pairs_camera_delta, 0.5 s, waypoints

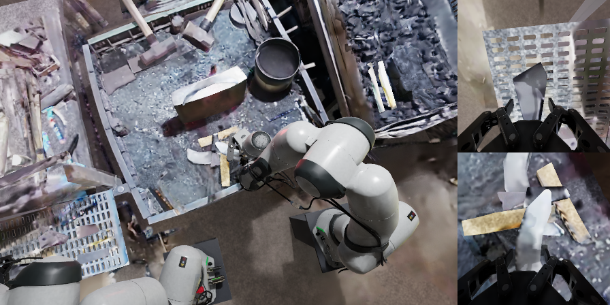R 63 15 1301, -15 16 97, 13 -97 18, 76. L -758 441 992, 0 19 98, -25 -95 19, 84. Camera 1304, 0 -18 -98

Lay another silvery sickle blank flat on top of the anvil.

R: position x=+1 y=+1 z=-1 rotation rx=-0.1 ry=+0.1 rz=+0.1 grip=-44 | L: position x=+0 y=+0 z=+0 grip=-1
